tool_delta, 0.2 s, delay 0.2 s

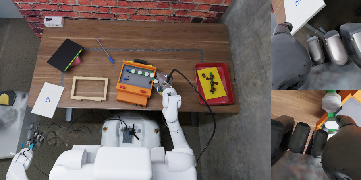R 144 1145 444, -24 95 17, -38 7 -92, 26, tips -19 -138 247, -17 -173 247, -3 -137 150, 18 -140 143, 34 -152 127. L -630 1265 192, 13 8 99, 3 100 -9, 40, tips -48 142 239, -47 191 239, -19 146 142, 0 150 132, 19 159 122. Camera 1306, 1 95 32, 100 -1 0

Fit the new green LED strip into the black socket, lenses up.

R452496511489499468486 L500500500500500500499t500500500i500500500
